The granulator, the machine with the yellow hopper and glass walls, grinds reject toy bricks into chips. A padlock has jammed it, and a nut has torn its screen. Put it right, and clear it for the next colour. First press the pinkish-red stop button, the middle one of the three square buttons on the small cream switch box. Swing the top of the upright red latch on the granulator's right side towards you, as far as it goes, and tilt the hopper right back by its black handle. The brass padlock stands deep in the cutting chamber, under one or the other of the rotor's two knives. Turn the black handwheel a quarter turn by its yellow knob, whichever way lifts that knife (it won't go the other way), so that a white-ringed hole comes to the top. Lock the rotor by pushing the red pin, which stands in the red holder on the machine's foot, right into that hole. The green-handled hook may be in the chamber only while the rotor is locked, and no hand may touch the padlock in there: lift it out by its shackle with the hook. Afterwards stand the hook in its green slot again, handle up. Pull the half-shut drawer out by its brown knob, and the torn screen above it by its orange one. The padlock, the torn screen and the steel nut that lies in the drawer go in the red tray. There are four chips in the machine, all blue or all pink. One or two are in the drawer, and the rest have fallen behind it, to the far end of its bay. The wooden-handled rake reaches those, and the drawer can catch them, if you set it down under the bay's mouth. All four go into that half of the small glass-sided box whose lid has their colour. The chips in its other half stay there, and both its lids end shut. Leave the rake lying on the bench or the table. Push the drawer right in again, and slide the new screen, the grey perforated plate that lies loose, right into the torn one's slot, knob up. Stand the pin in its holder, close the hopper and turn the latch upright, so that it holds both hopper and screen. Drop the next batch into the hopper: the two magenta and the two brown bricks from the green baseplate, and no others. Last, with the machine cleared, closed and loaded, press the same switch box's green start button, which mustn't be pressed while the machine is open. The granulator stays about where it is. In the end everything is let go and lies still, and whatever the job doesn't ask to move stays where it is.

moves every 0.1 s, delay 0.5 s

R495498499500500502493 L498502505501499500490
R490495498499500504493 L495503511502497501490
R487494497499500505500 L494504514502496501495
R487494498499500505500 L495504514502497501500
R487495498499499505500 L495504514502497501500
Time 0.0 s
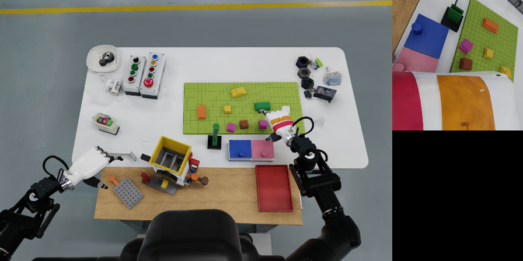C566 R558773377439578514475465590094e595727274 L422761328555582485547485587094e369702247

R490495498499499504500 L496502511502497500500
R489495498499500505490 L496502511502497500485
R488494497499500505490 L496504512502497501486
R487494497498500505495 L495504514502497501495
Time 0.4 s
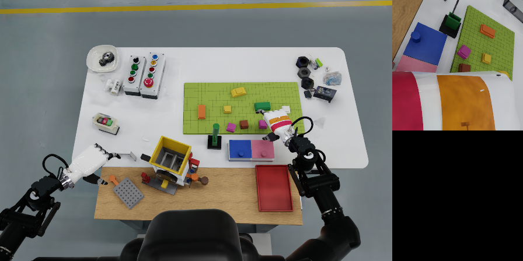C566 R554771376435575513477464591089e595727274 L420763331554583488544483588086e369705248

R488494497498500505500 L495504514502497501500
R487494497499500505500 L495504515502496501500
R487494497499500505500 L496503514502496500500
R487494497499499505500 L496503514502497500500
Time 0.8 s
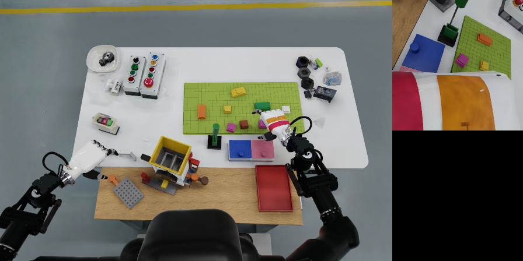C566 R550769376430571512479464591082e595728274 L419764336554584493541482589074e370708249

R489495497499499505500 L496504512502497501500
R489495497498500505489 L496503513502497501485
R488494496498500505489 L495504513502497501485
R487493496498500505500 L495504514502497501493
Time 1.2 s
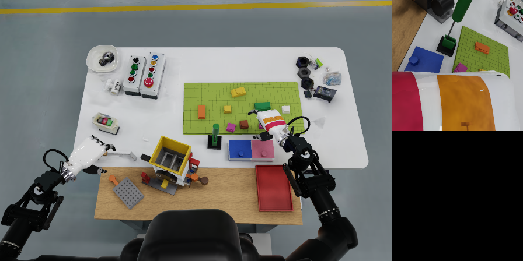C566 R545767375426566511482465592080e594729274 L416766341552585498537480591070e371712251

R488494496498500505500 L495504514502497501500
R488494496498500505500 L495503515502497501500
R488494496498500505500 L495503514502497500500
R488494497498500505500 L496503514502497500500
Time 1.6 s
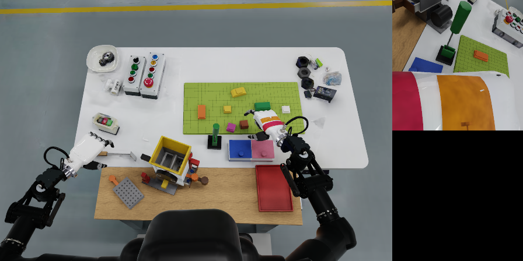C566 R541765374421561509484466593071e593730274 L414767346551586502533478592060e372716252

R489495497498500504500 L496503513502497501500
R489494496498500504490 L497503513502497501500
R489493496497500504490 L496504513502497501500
R489493496497500505500 L496504514502497501500
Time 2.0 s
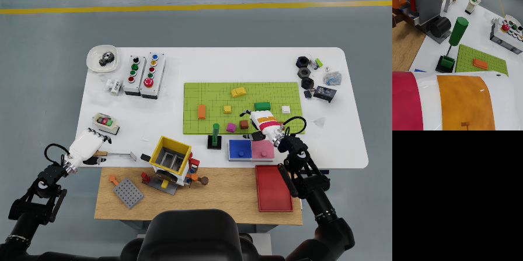C566 R536762372417556508487467593068e592731274 L412769352550587506530476592056e373719255

R488493496498500505500 L496503515502496501500
R488493495498500504500 L496503515502496501500
R489494495497500504500 L496504514502497501500
R489493496497500505500 L496503514502497501500
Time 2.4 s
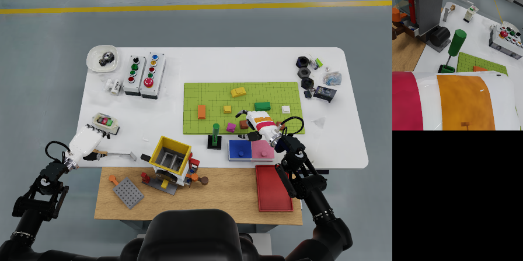C566 R532760371414551506489470595062e591732274 L410770357548587511526474593056e375722257

R490494496498500504500 L496503513502497500500
R490494495498500504491 L496503513502497500500
R490494494497500504491 L496504513501497501500
R490493494496501504500 L496503514502497501500
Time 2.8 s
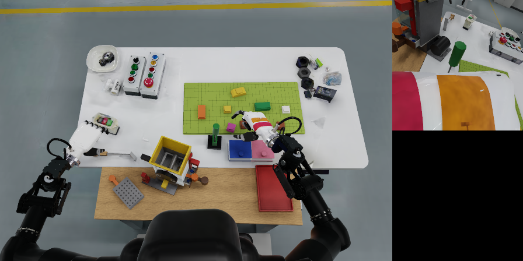C566 R528758369411546505491473596059e590733274 L408772362545588515522472594056e376725260

R490493494496501504500 L496503514502497501500
R490494494497500504500 L496504514502497501500
R490494494497500504500 L496504514502497501500
R490494494497500504500 L496504514502496501500
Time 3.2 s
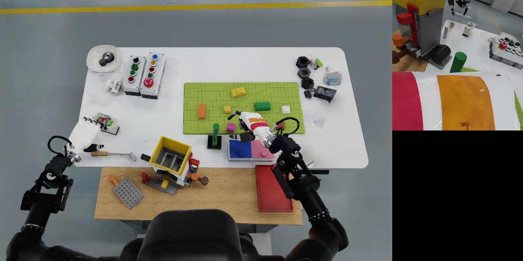C566 R524755368409541503493476597053e589734274 L406773367544588519518470594056e379727263

R491495495497500504500 L498503512501497501500
R491495494496500504492 L499503510
R490494492495500504492 L499505510
R489493491495500504500 L499506511501499500500
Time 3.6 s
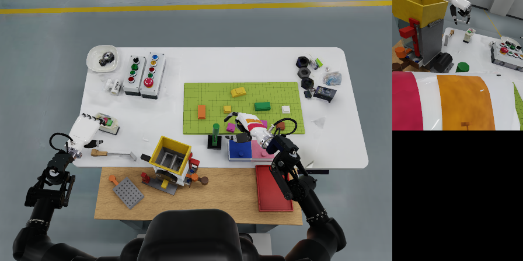C566 R520753365407536503495480598051e588735274 L404775372541588523515468594056e381729267

R489493490495501505500 L500506511
R489494490495501505500 L500506510
R492495493496500504500 L500505508
R492496492495500503500 L501502505
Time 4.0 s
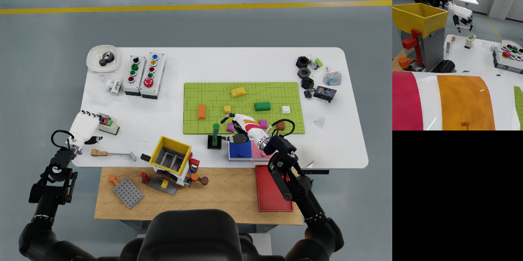C566 R517751363405531501496486599045e587736274 L402777377539588526512467594056e383731270

R491496490494501503500 L502500502e499496503
R489495489494500504500e504495502 Le497495502
R490495489493500504500e507492503 L497497502
R493497490494501503500 L498498501
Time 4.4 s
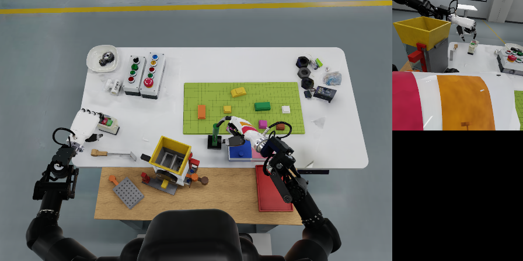C566 R513749359403525500498493600043e585737274 L401779380539588527511467594056e386732274

R492497489494501503500
R492499487492501503500e508491503
R492499488492501503500e513484506
R494500489493501501500
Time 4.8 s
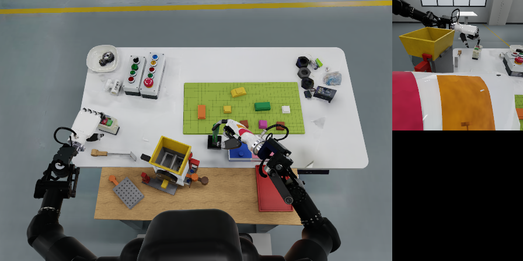C566 R509747355402519498499502600043e585737274 L402780381539588527511467594056e387732276

R495500490494501501500
R496500490495500501500
R496502490494501501500
R496502490494501501500e511479507
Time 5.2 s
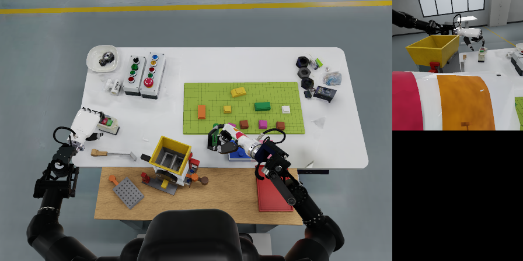C566 R506747351401514498500513599043e587735275 L401779381539588527511466594056e387731276

R497502490495500500500e509480507
R498501492495500500500
R497500493495501500500
R497500495497501500500
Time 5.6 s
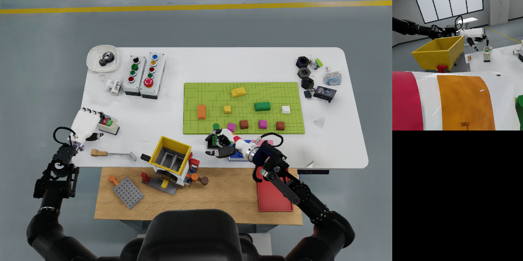C566 R503747346401511498501522597043e592728277 L401779381539588527511466594056e387731276

R498501495498500500500
R498502494497500500500e505485505
R498501495497501500500e506481506
R500500496498501499500
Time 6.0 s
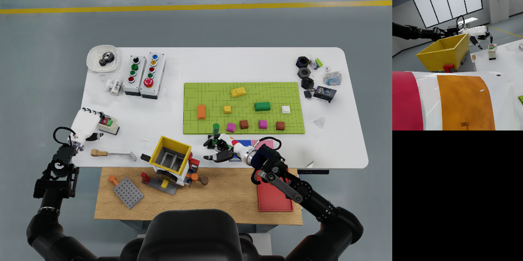C566 R502748343400510498501531595043e595722279 L401779381539588527511466594056e387731276

R499500496498500500500
R499501496497500500500
R499501496e503484505
R498501497498500500500e504480507
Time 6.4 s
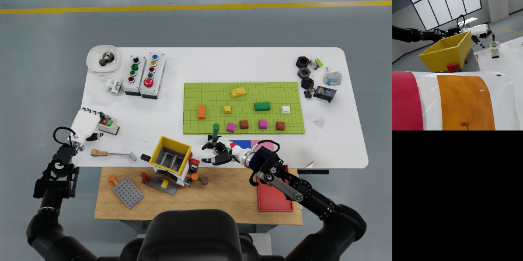C566 R500749340400509499502536593043e596719280 L401779381539588527511466594056e387731276

R500500498499500500500
R499500498498501500500
R499501497
R498501496498500500500e501484505
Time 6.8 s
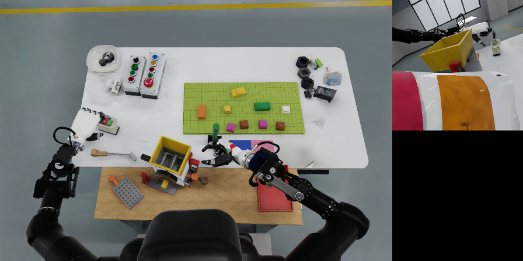C566 R500749339400509499503539592043e596716281 L401779381539588527511466594056e387731276

R498501495498500500500e502480506
R501500498499500499500
R499499497498500500500
R499500498
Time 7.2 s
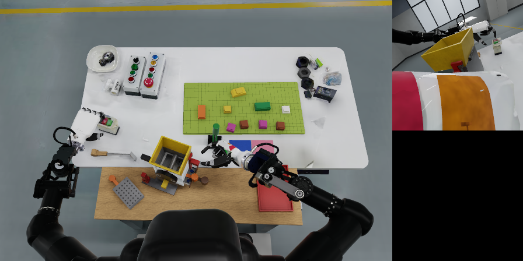C566 R500750338400509500503541591043e597711283 L401779381539588527511466594056e387731276

Re500489503
Re500489503
hold
hold
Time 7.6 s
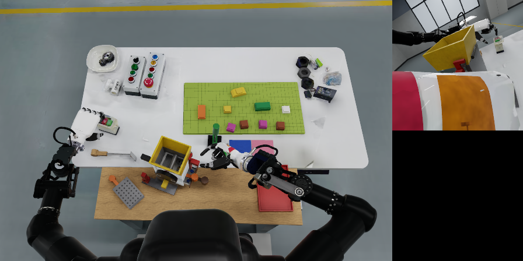C566 R499750336400508500503544590043e597707285 L401779381539588527511466594056e387731276

hold
hold
hold
L500502500
